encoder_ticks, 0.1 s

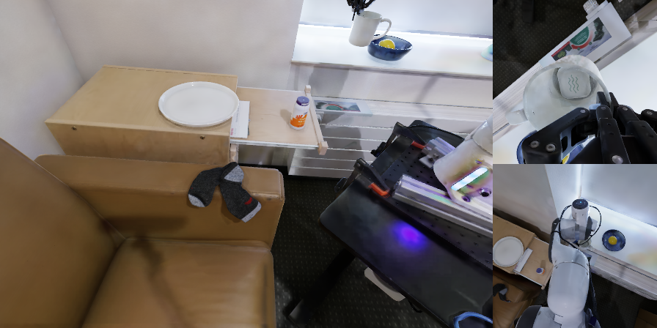R joints -38 27 8 -97 -10 121 57, 550 -357 182, -8 -5 -100, 99 10 -8, 6. Camera 107 628 417, 48 -50 -72, -68 -73 5
1613,2357,2139,939,1931,3429,2701,6

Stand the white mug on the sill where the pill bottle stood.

1614,2460,2133,1107,1953,3349,2732,0
